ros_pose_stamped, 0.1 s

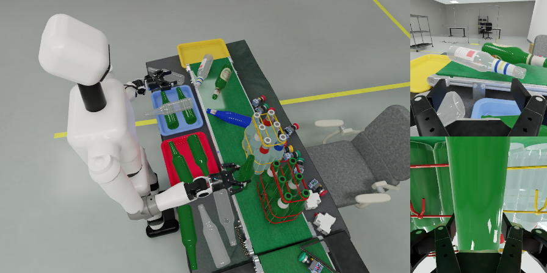R 514 -232 177, 100 3 1, -3 100 0, 64. L 310 467 131, 98 20 -4, 20 -98 1, 88. Camera 227 -661 1215, 13 53 -84, 97 -23 0
right_pose: {position: {x: 0.5139, y: -0.2319, z: 0.1772}, orientation: {x: -0.010, y: 0.705, z: 0.012, w: 0.709}}
right_gripper: {position: 0.0644}
left_pose: {position: {x: 0.3099, y: 0.4665, z: 0.1306}, orientation: {x: -0.718, y: -0.078, z: -0.688, w: 0.065}}
left_gripper: {position: 0.0884}

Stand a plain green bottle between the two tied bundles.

right_pose: {position: {x: 0.5132, y: -0.2304, z: 0.1746}, orientation: {x: -0.010, y: 0.705, z: 0.012, w: 0.709}}
right_gripper: {position: 0.0802}
left_pose: {position: {x: 0.3163, y: 0.4659, z: 0.1340}, orientation: {x: -0.728, y: -0.075, z: -0.681, w: 0.041}}
